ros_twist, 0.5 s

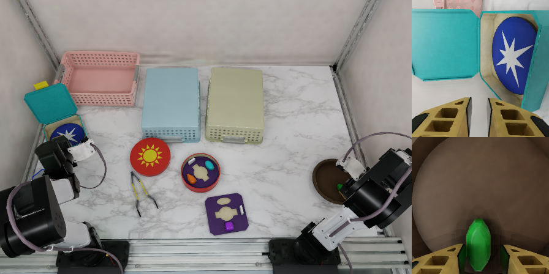R 194 -476 31, 20 20 -96, 66 -75 -2, 31. L 330 442 94, 84 35 -42, -39 -16 -91, 13. Camera -170 -2 969, 51 -2 -86, -1 -100 1

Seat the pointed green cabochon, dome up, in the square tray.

right_twist: {linear: {x: 0.000, y: 0.000, z: 0.001}, angular: {x: 0.00, y: 0.00, z: 0.00}}
right_gripper: {position: 0.030}
left_twist: {linear: {x: 0.000, y: 0.000, z: 0.000}, angular: {x: 0.00, y: 0.00, z: 0.00}}
left_gripper: {position: 0.013}
